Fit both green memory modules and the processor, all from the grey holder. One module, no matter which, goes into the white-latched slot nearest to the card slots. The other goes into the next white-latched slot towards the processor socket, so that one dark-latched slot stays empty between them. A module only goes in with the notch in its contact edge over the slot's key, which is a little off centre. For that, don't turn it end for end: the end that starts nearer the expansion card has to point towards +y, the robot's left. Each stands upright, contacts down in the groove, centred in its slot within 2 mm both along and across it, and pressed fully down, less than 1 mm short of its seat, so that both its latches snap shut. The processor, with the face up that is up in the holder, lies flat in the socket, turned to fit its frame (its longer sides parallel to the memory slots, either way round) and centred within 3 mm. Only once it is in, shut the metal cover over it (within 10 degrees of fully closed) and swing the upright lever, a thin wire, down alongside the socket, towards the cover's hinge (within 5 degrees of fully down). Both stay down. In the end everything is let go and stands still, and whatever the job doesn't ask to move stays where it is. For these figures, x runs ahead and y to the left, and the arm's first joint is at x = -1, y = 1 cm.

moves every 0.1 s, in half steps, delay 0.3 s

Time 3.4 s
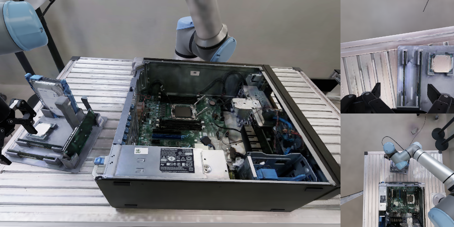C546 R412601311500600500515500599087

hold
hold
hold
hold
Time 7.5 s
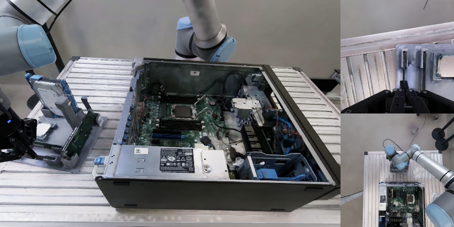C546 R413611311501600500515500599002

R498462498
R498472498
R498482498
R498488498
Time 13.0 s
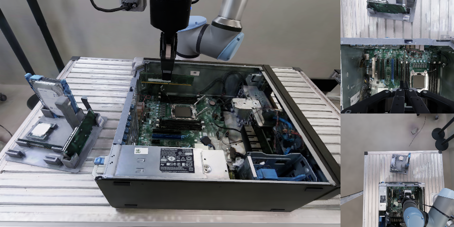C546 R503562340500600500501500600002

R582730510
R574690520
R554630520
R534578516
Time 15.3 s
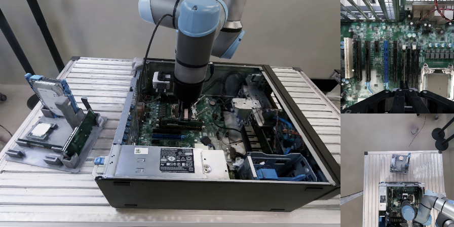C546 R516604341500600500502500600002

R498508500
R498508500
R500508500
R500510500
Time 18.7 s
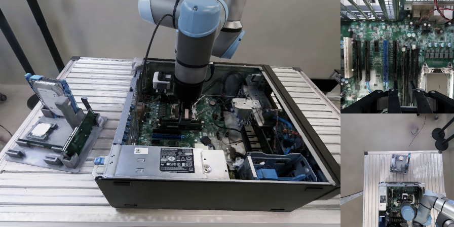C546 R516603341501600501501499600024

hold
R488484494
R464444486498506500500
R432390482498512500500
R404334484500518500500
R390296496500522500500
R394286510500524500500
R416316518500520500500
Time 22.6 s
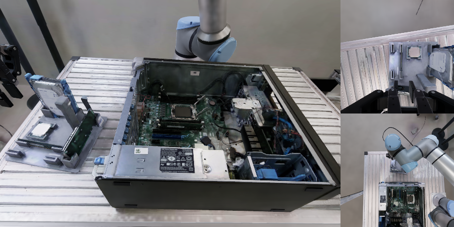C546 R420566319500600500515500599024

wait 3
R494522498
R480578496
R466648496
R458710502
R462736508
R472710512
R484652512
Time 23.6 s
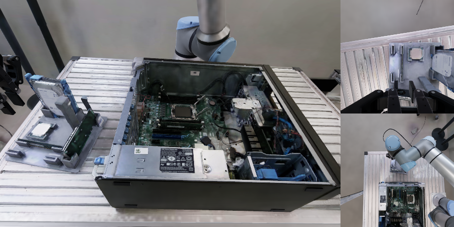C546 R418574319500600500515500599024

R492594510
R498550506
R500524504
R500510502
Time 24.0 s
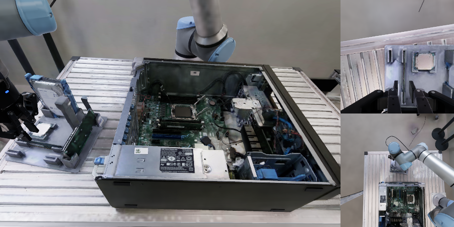C546 R414599320500600500515500599024

hold
R500494500
R500490498
R500490498
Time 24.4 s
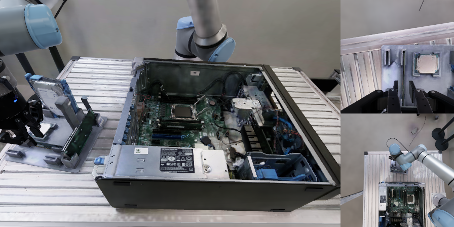C546 R414604320500600500515500599024

R500488498
R500488498
R500488498
R500488498
R500488498
R500494498
R498502498
R500510500
R500510500
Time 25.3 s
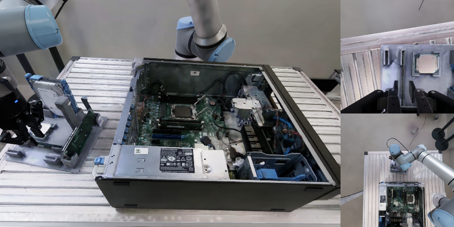C546 R414605320501600500515499599024

R500516500
R502518500
R502520500
R502520500
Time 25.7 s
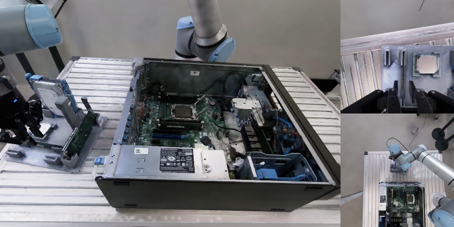C546 R414604320500600500515500599024

R502520500
R502518500
R502516500
R502516500
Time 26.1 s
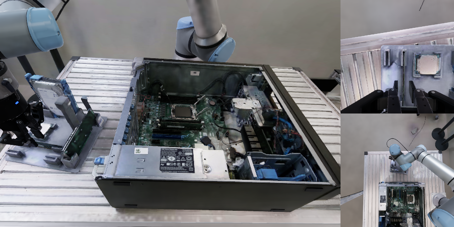C546 R414606320500600500515500599024

R502516500
R502516500
R502514502
R502514502
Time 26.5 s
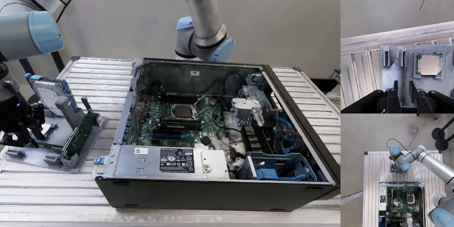C546 R414607320500600500515500599024

R502514502
R502514500
R502514500
R502514500
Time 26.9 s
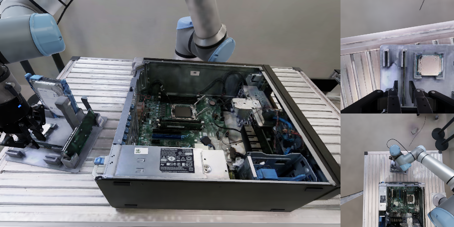C546 R414608320500600500515500599024

R502514500
R502514500
R502512500500500500475
R502510500500500500475
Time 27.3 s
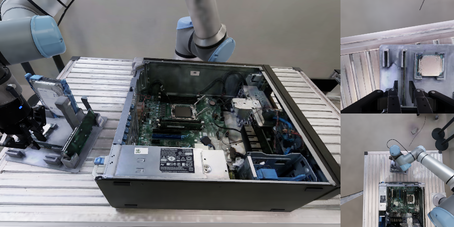C546 R414609320500600500515500599024

R502508502500500500475
R502506502
R502506502500500500485
R502506500
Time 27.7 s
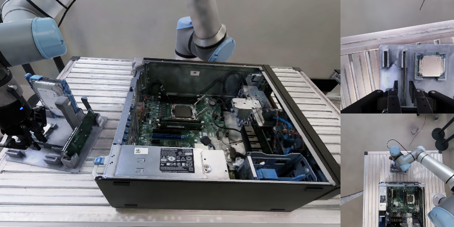C546 R414610320500600500515500599019

R502506502
R502506502
R502506502
R502506502
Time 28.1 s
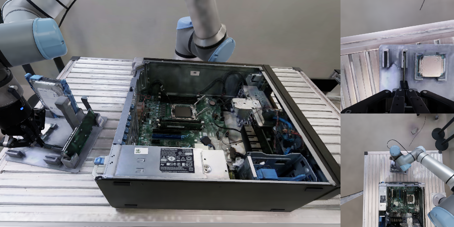C546 R414610320500600500515500599002

R502506502
R502506502
R502506502
R502506502
R502506502
R502496502
R502486502
R502476502
R502466500
R500460500
R500460500
R500468498
R500478498
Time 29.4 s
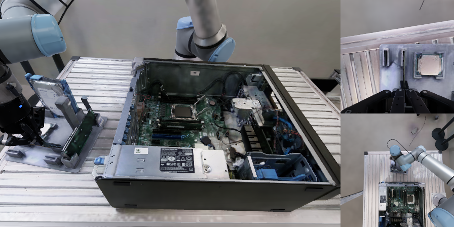C546 R414608320500600500515500599002

R500488498
R500494500
hold
hold
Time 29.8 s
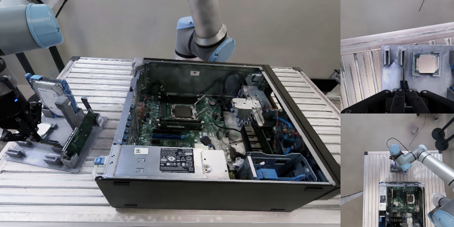C546 R414604320500600500515500599002

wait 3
R502478496500498500497
R506416490500492500497
R518338486500484500497
R534266486500478500497
R532298490500480500497
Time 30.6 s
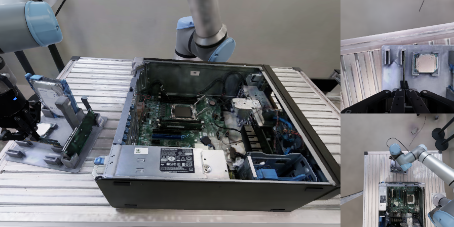C546 R414602320500600500515500599002

R544288498500480500497
R542324504500482500497
R534372504500488500497
R524418504500492500497
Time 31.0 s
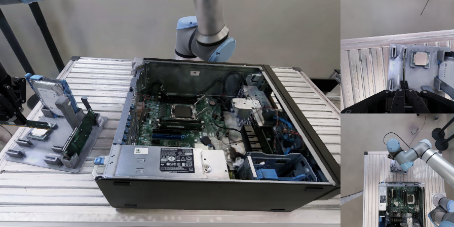C546 R417581319500600500508500600002

R514456502
R506478500
R502490500
R502494500
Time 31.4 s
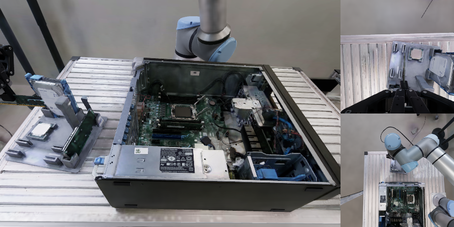C546 R421564319500600500502500600002

hold
hold
hold
hold
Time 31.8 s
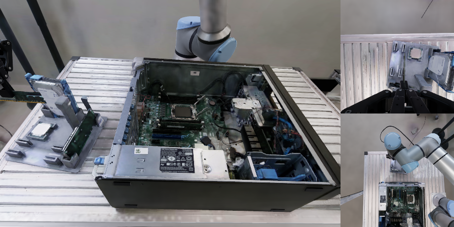C546 R421562319500600500501500600002

R520496500
R574486504
R654474516
R738468535
R710472533
R758478557
R790492585
R736498575
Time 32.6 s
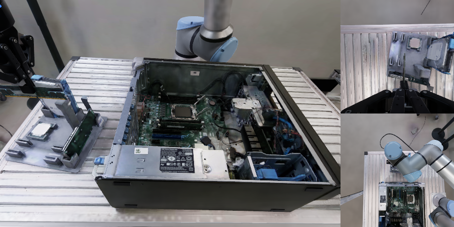C546 R437558321500600500501500600002

R754512599
R748528615
R692528593
R676534596
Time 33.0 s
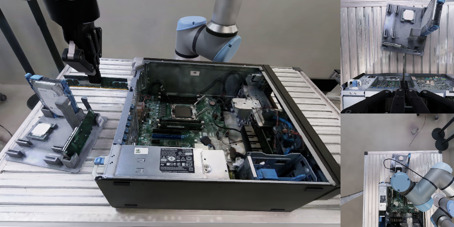C546 R468556328500600500501500600002

R632532578
R590524556
R556518536
R530510520
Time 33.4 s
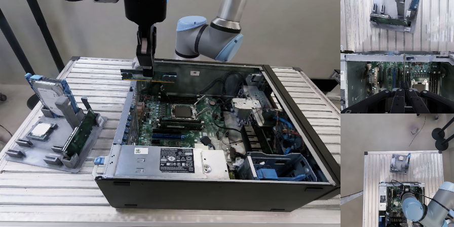C546 R494559340500600500501500600002

R514506510
R506504504
R504504502
hold
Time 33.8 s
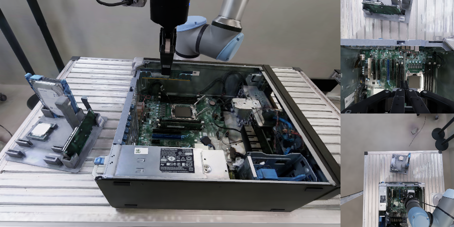C546 R502561346500600500501500600002

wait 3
R502514498
R508544490
R518588484
R532634480
R546672484
R560692494
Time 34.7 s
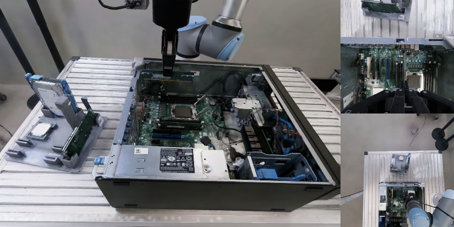C546 R503563346500600500501500600002

R568692506
R568672516
R556632518
R538588516
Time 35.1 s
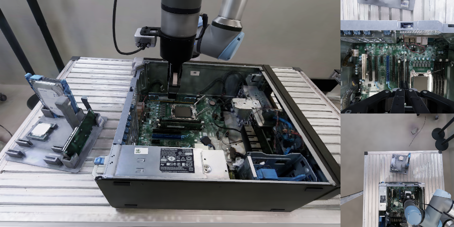C546 R508582343500600500501500600002

R524552512
R512526506
R506512504
R502506502
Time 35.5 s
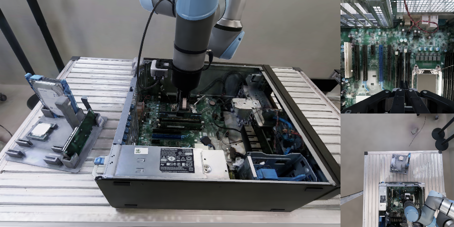C546 R515599345500600500501500600002

hold
hold
hold
R500504500
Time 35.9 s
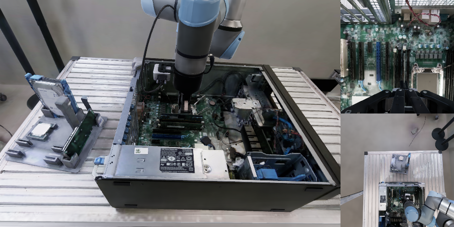C546 R516601346500600500501500600002

R498506500
R498510500
R498510500
R498510500
R500510500
R500510500
R500510500
R500508500
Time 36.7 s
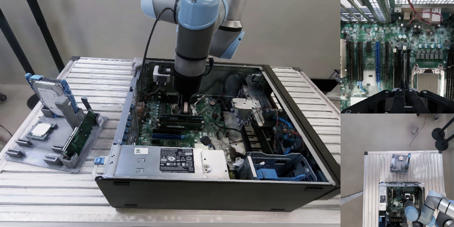C546 R516602346500600500501500600002

R500508500
R500508500
R500508500
R498508500
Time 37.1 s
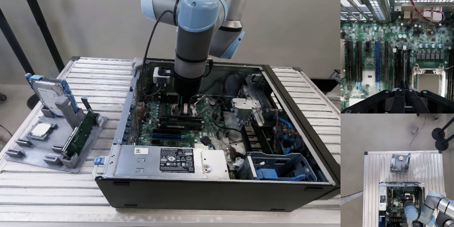C546 R516604346500600500501500600002

R500508500
R500508500
R500508500
R500508500
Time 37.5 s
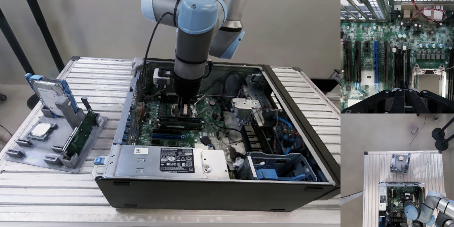C546 R516604346500600500501500600002

R500508500
R500506500
R500504500
R500504500
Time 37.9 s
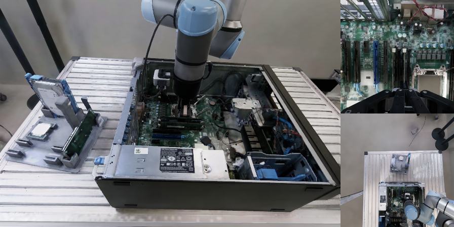C546 R516605346500600500501500600002

R500504500
R500506500
R500506500
R500504500
R500504500
R500504500
R500504500
R500504500
R500504500
R500504500
R500504500
R500502500502500500514
R500500500502500500507
R500498500502500500507
R500496500500500500507
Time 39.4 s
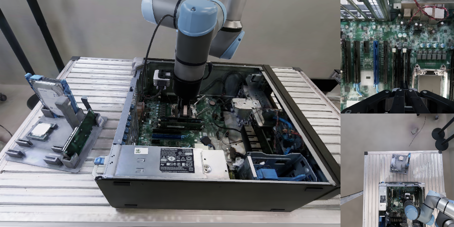C546 R516606346500600500501500600002

R498484498
R498474498
R498464498
R498458498
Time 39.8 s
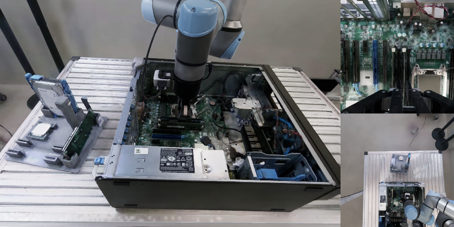C546 R516606346500600500501500600010

R498458498500500500540
R498458498500500500540
R498468498500500500540
R498476498500500500540
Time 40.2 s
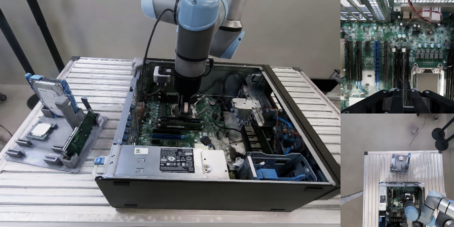C546 R516602346500600500501500600009

R498486498500500500538
R498492498500500500523
R498494498500500500509
R498496498500500500509
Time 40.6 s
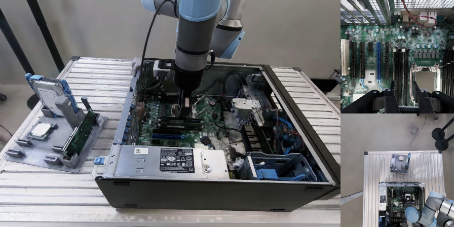C546 R516598346500600500501500600042

R498496498
hold
hold
hold
